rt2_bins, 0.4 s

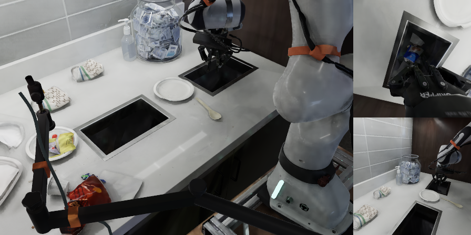R 548 -244 24, 0 1 -100, 90 43 0, 31. Camera -218 600 726, 58 -49 -65, -64 -77 1

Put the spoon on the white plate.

0 114 145 148 127 127 141 170
